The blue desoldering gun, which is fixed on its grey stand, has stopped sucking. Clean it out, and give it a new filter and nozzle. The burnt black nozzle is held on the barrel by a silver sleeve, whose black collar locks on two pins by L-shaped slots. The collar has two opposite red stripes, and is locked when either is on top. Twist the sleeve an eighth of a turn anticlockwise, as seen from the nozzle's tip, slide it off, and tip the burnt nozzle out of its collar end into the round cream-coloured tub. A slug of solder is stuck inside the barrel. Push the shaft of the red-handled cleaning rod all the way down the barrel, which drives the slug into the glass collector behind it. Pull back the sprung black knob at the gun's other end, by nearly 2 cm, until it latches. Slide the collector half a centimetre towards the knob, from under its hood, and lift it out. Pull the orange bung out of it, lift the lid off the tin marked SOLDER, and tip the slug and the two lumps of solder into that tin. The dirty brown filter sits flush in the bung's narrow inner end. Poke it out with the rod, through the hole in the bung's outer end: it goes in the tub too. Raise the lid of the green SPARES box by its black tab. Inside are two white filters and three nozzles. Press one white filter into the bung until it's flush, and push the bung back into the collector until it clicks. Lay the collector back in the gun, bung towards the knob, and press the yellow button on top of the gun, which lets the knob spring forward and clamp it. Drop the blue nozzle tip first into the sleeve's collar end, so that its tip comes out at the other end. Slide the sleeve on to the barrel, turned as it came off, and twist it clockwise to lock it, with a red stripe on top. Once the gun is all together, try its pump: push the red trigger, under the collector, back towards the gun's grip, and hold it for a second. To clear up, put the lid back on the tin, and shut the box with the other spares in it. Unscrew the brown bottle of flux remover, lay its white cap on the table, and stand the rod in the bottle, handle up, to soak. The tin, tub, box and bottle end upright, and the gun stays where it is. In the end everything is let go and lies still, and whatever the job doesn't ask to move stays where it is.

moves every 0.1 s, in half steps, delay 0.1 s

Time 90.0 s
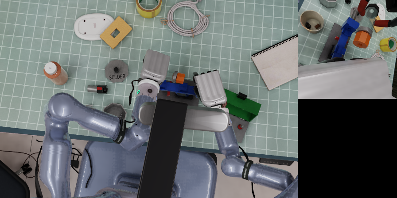C579 R540799318458586530481459589005e605744236 L511794326527596500524493597031e448725287

R532516497505494487500 L542536477503486514490
R512506499 L536534480501486512490
R500500500 L519518490501490508490
L503508494
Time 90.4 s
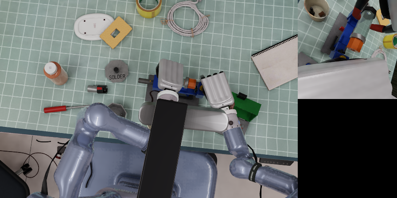C579 R546802317463588531475459587000e608742232 L520801322519598506517491598031e466732283

L494500503
hold
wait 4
L500506500
L500512500
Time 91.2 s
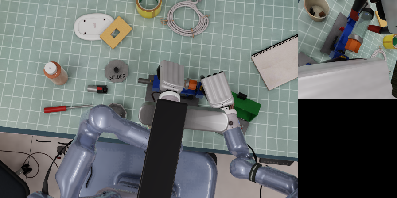C579 R546802317463588531474459587000e608742232 L520801322518598506516491598031e468732282

L500516500
L500510500
L498510500
L500514500502498500490
